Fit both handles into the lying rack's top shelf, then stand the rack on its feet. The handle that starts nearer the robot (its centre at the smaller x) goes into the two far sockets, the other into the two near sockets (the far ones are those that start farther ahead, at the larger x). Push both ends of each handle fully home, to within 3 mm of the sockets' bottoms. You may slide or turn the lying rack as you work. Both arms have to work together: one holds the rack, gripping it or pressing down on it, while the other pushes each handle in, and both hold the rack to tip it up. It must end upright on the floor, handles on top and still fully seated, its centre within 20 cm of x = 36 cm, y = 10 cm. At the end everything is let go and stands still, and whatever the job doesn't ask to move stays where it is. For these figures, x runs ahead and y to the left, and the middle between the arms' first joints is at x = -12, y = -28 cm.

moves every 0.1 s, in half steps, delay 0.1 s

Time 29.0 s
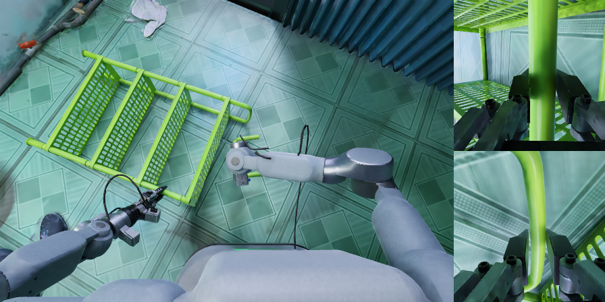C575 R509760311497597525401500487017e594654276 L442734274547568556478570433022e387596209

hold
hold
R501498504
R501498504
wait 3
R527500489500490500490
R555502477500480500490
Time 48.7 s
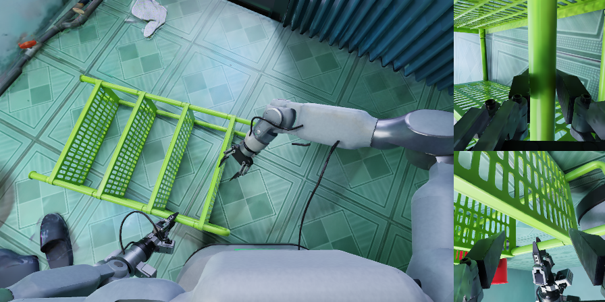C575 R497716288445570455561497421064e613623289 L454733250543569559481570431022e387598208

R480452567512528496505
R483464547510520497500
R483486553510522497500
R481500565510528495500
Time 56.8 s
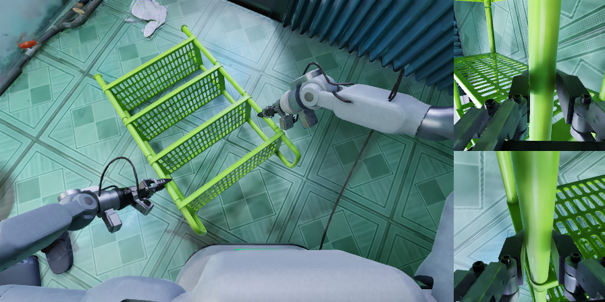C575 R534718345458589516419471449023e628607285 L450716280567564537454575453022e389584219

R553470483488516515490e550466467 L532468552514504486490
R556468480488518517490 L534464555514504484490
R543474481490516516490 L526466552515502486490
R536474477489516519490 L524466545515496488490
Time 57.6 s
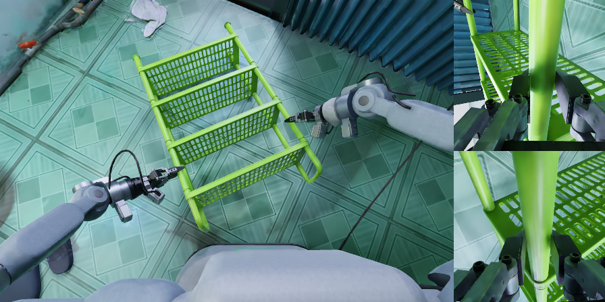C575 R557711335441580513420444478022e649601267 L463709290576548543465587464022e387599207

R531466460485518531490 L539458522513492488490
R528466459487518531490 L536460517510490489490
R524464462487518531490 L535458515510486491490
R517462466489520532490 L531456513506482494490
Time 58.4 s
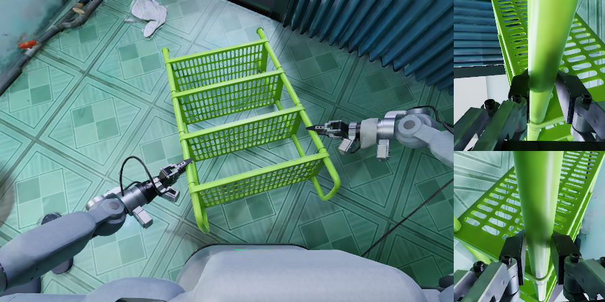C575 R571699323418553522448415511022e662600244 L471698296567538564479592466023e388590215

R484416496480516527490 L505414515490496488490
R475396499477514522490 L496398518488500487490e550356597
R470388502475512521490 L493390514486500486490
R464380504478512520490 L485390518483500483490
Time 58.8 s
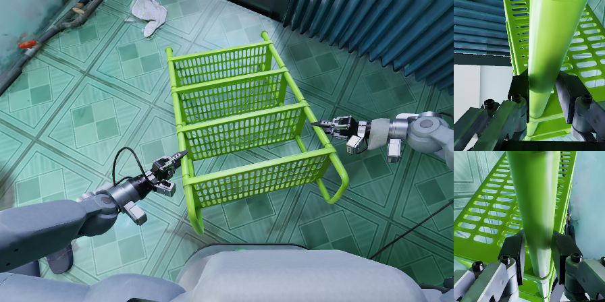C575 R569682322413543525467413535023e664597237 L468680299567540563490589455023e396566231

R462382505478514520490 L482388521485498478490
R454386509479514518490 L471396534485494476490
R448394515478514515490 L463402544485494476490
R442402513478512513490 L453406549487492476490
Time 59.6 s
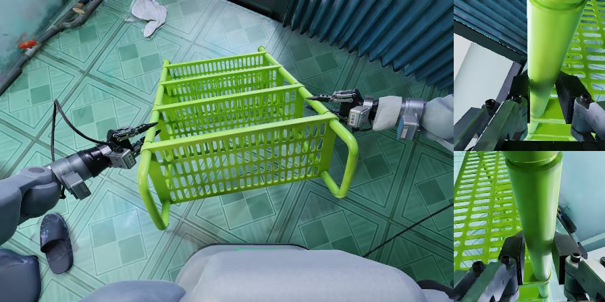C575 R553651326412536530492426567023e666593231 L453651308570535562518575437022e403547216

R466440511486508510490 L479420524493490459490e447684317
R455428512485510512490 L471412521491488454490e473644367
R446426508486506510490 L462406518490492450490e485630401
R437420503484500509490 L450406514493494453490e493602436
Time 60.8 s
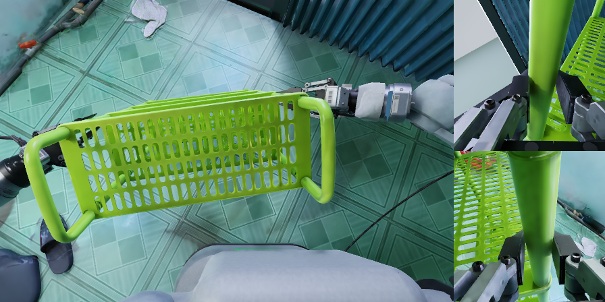C575 R528628317410538523504455589023e663590240 L429624302574509567559540430022e397583172

R476480483496500501490 L479486493498498495490
R476482483496500501490 L479488493497498497490e507534479
R479484486 L482488496497498497490e506542479
R481486487497498501490 L486486497
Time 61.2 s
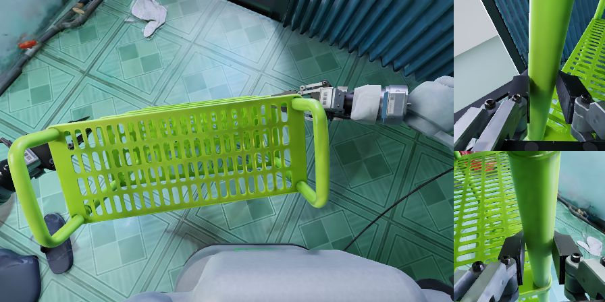C575 R525627314411539522505459591023e663590241 L426623300574509567560536429022e398586170

R483486488 L487486495499498496490
R483486488497498501490 L487488495
R483486488 L486488497499498497490e504530489
R485488488497500501490 L488490498e504534489
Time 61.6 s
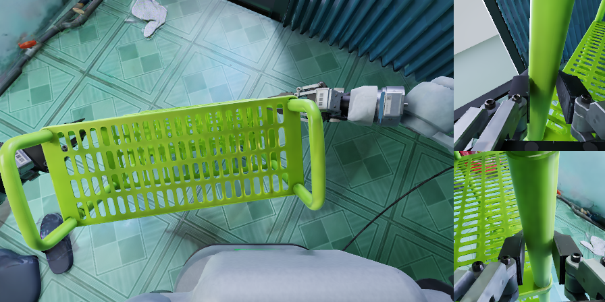C575 R523626312411540521505462592023e662589242 L424623299574509567561534428022e398589168

R488488492 L492488499
R491488495 L496490501
R493488495 L497490501
R493488495 L497490501
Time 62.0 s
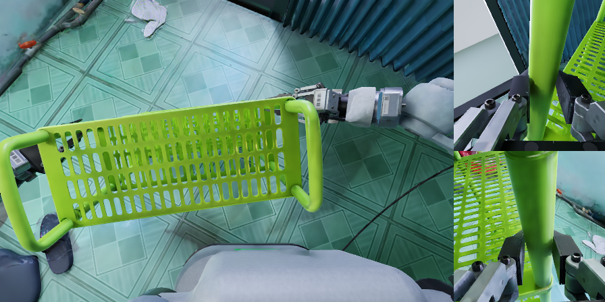C575 R522626312411540521506463593023e662589243 L423623298574509567561533428022e399592167

R493488495 L499490502
R494490498 L499492502
R496490499 L499494502
R496492499 L501496503
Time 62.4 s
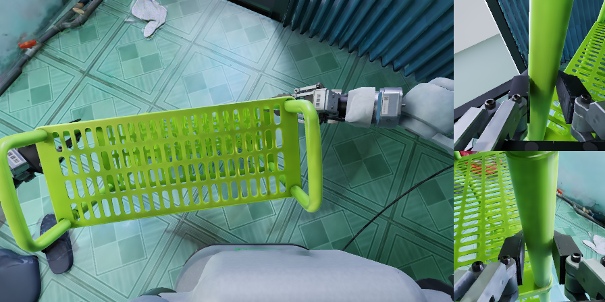C575 R522626311411540521505463593023e662589243 L422622298573508567562533429022e399592166

R498494499
R498496499
hold
hold
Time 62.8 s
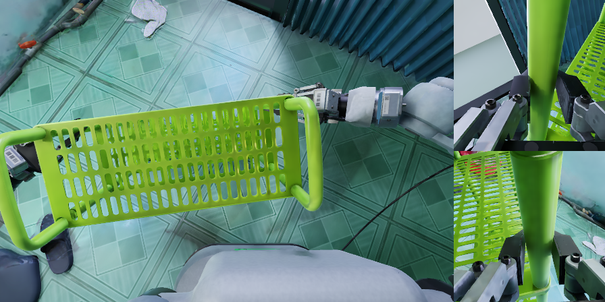C575 R521625311411540521505463593023e662589243 L422622298573508568562534429022e399592167

hold
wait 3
R494500521497500501490 L498500523496502499490
R491500543494500500490 L493502544492502497490
R492500563489502500490 L492500563489500496490
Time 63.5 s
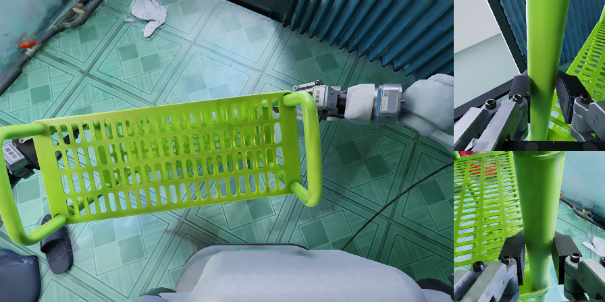C575 R520625315410540520505464593022e660588246 L421621303573509567562531428022e397593170

R491500571487502500490 L492502569488500498490
R495502549492502499490 L496504545492502499490
R496504552492502499490 L495504545492502499490
R494504564488502498490 L494506557488500498490
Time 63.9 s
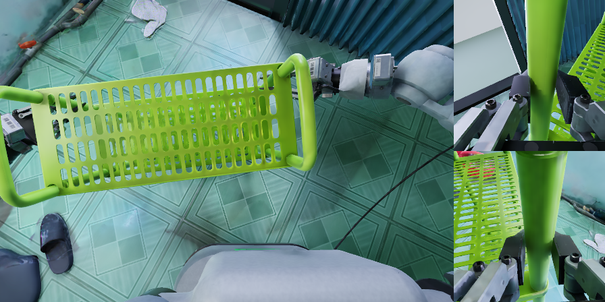C575 R519624325411541518506470595022e656587255 L419621313573511567563526427022e393593179

R494506564488504498490e473512546 L494506557490500499490
R494506564488504498490e471518545 L494508559490500499490
R494508570487504500490 L493510566488500498490
R493508572487504500490 L492510565488500498490
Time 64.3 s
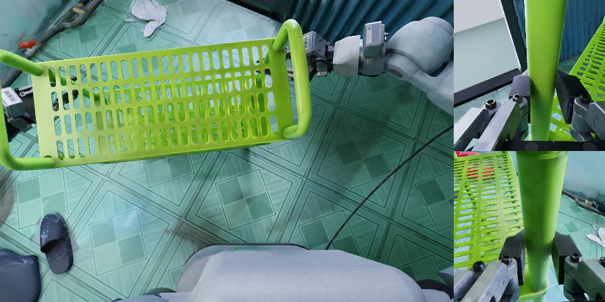C575 R517624337411543516507477597022e651587264 L418621325573515567564520426021e390594190

R493510572487504500490 L492514565488502498490
R493512574487504500490 L491516567488502498490
R494512570487504500490 L492516563488500498490
R493514572487504500490 L492518563488500498490
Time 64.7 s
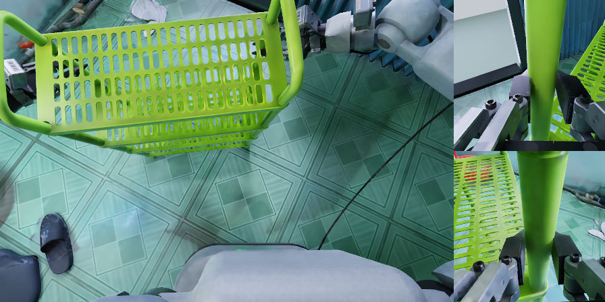C575 R515626352411544514508486599022e642588274 L416623341573519565564512424022e388595206

R493518574487504500490e451520546 L491520567488500498490
R496516564490504499490e456520539 L492518559490500499490
R496516558492504499490 L493518550490500499490
R496516552492502499490 L493518544492500499490
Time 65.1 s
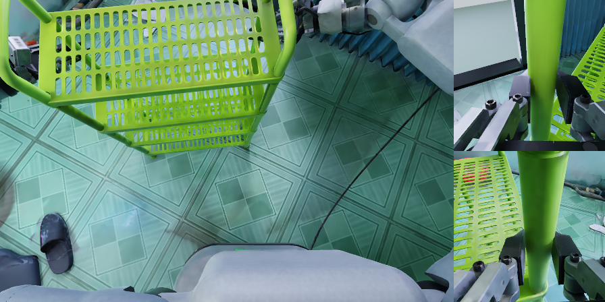C575 R513628363412546511509493599022e633590282 L414625352573522564565505424022e388596219

R498514546492502499490 L492518540492500499490
R499512538494504498490 L496516530494500500490e507518539
R499512532494504498490 L496514524e506518530
R501510526 L497514520496500501490
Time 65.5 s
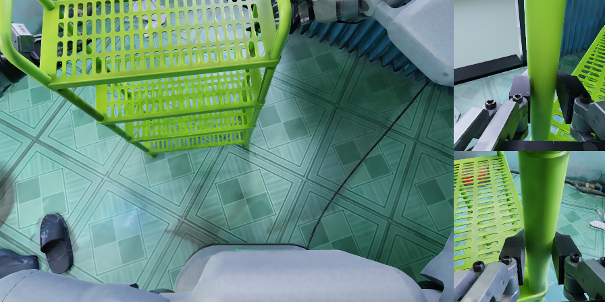C575 R512630370412546510510497599022e627591286 L413627359573524564565503424022e389598227

R503512520 L498514516
R502510518496502499490 L500514513496500501490
R501510515 L499514510
R503510516496502499490 L499514510496502501490
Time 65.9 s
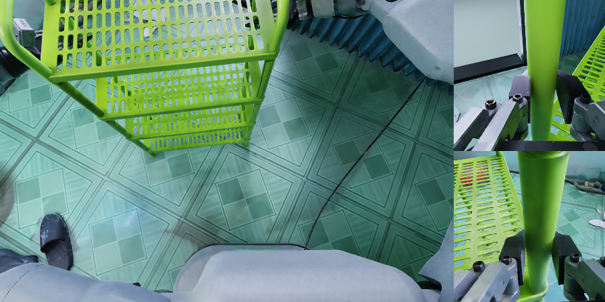C575 R511630373412547510510499599022e624591288 L412627362573524564565501424022e390599230

R503512516 L498514512
R503510514 L499514510496500501490
R503508510 L499512504
R504508506 L500510500
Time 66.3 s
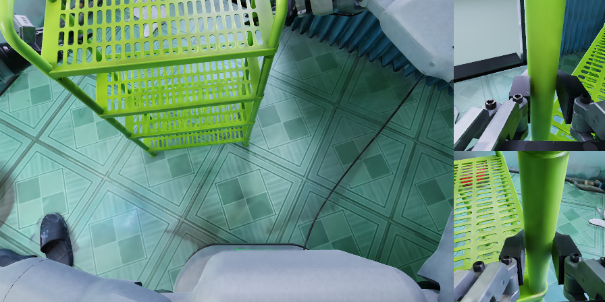C575 R511631375412547510511500599022e622591289 L412628364574525563565500424022e391599233

R505508504 L500510500
R505508504 L500510500
R505508504 L500510500
R503508503 L500510500
R504506501 L501508498
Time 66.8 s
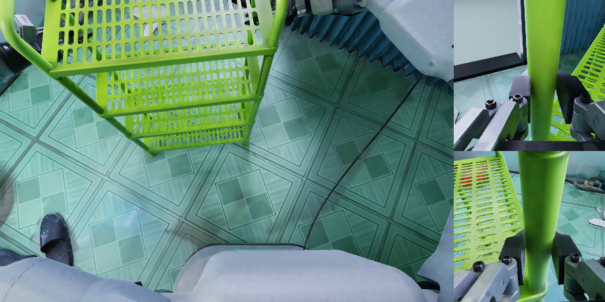C575 R511631375412547510511500599022e622591290 L412628364574525563565500424022e391599234

R504506501 L501508498
R504506501 L501508498
R504506501 L501508498
R504506501 L501508498
R502504501 L501508498
R502504501 L501508498
R502504501 L501508498
R502504501 L501508498
R502504501 L501508498
R502504501 L501508498
L501508498
L501508498
L501508498
L501508498
L501508498
R502502501498500499539 L501508498498500499539
R502502501498500499539 L501508498498500499539
R498496499499500502533 L499504497500500500533
R494488498501500504514 L494490500502500501514
R496490499 L494490500
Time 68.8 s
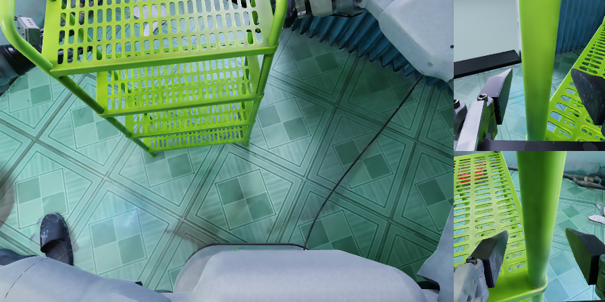C575 R512633375413548510511501599058e621591290 L413630364574526562564499423058e391600234

R498492499 L493492502
R497490501 L496496501
R497492501 L496498501
R515486499 L483494488
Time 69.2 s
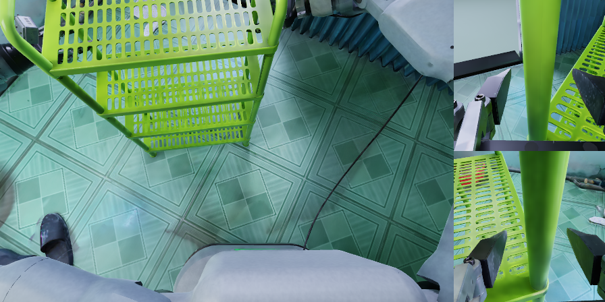C575 R511632375412547510511501599059e622591289 L413630364574526562565499424059e391599234

R533480497 L472490477
R550470497 L455484467
R549468494 L453484464
R540474495 L460486471
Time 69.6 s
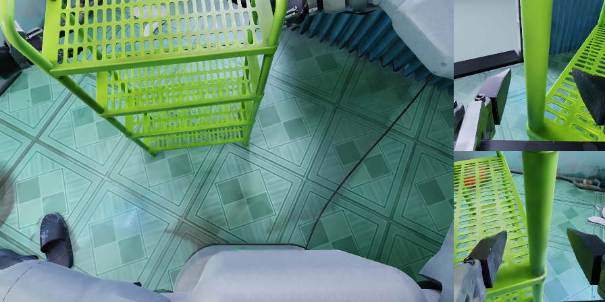C575 R518628375412547510511501599059e625590287 L407627359574526562564499423059e390599232

R531480496 L470490478
R527484495 L477492481
R524486498 L478494484
R520490499 L479494486
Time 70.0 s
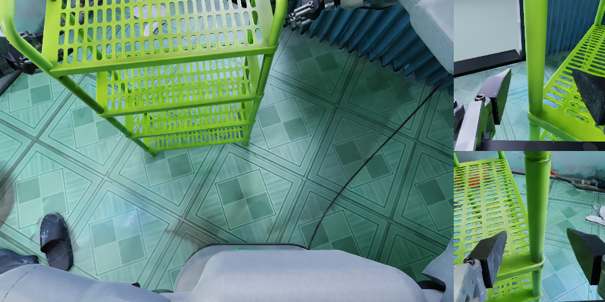C575 R525625374412546510511501599059e629588285 L401625354574526562564499423059e389598229

R513492498 L484494490
R513492498 L486496491
R513494498 L488498492
R511494498 L488498492
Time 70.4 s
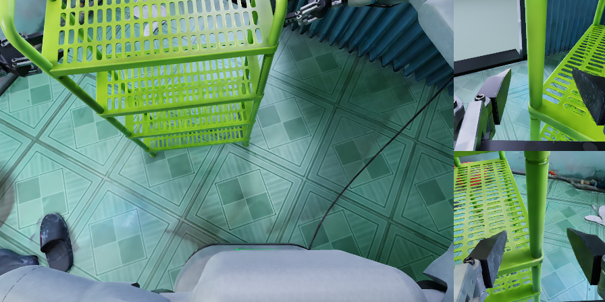C575 R528623373412546510511501599059e631588284 L399624352574526562564499424059e389598228

R511494500 L488496492
R511494500 L490496492
R506498500 L493498495
R504500501 L497500497
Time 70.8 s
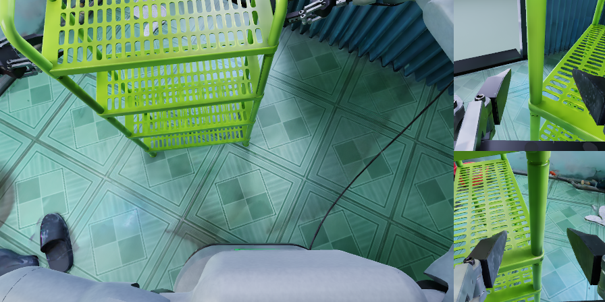C575 R529622373412546510511501599059e631587283 L397624351574526562565499424059e389598228

hold
hold
hold
hold
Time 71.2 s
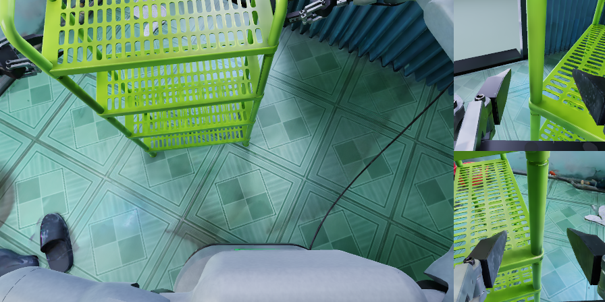C575 R530622373412546510511501599059e631587283 L397624351574526562565499424059e389598228

hold
hold
hold
hold
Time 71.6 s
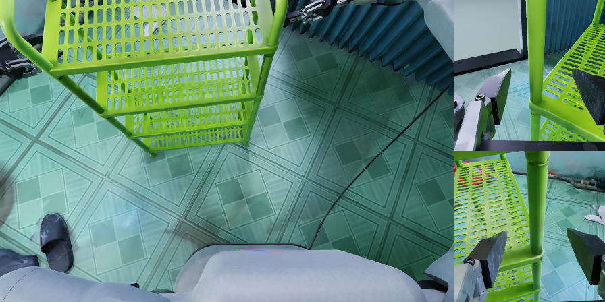C575 R530622373412546510511501599059e631587283 L397624351574526562565499424059e389598228

hold
hold
hold
hold
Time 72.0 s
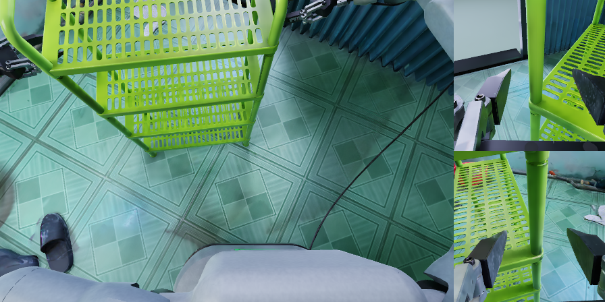C575 R530622373412546510511501599059e631587283 L397624351574526562565499424059e389598228

done
